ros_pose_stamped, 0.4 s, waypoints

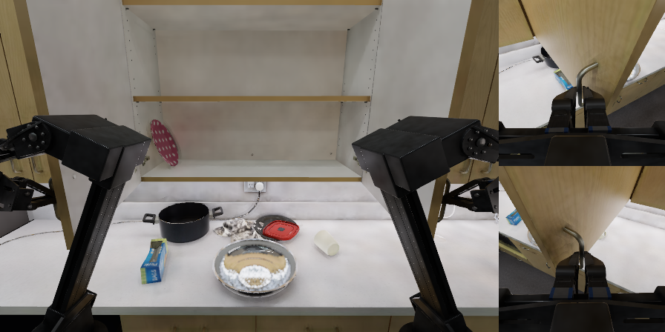R 196 -409 432, 83 40 -39, 45 -89 3, 5. L 194 421 430, 83 -40 -39, -44 -90 -2, 8. Camera -289 1 627, 97 1 -25, 1 -100 0
right_pose: {position: {x: 0.1963, y: -0.4086, z: 0.4316}, orientation: {x: -0.809, y: -0.201, z: -0.539, w: 0.116}}
right_gripper: {position: 0.0051}
left_pose: {position: {x: 0.1939, y: 0.4210, z: 0.4303}, orientation: {x: 0.811, y: -0.191, z: 0.541, w: 0.117}}
left_gripper: {position: 0.0078}

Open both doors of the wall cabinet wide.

right_pose: {position: {x: 0.1969, y: -0.4302, z: 0.4244}, orientation: {x: -0.812, y: -0.178, z: -0.543, w: 0.117}}
right_gripper: {position: 0.0000}
left_pose: {position: {x: 0.1957, y: 0.4430, z: 0.4248}, orientation: {x: 0.811, y: -0.172, z: 0.547, w: 0.115}}
left_gripper: {position: 0.0020}
